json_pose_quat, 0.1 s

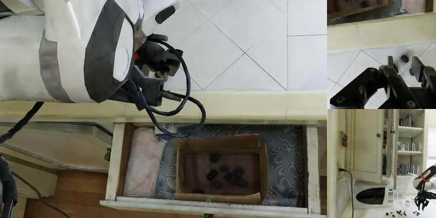R 504 -244 86, 2 -1 -100, 58 81 1, 33. Camera 174 -311 711, 38 11 -92, -35 -90 -26
{"arm": {"position": [0.504, -0.244, 0.086], "rotation": [0.013, 0.305, 0.952, 0.000], "gripper": 0.033}}

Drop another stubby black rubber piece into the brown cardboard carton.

{"arm": {"position": [0.569, -0.243, 0.057], "rotation": [-0.004, 0.275, 0.961, 0.000]}}
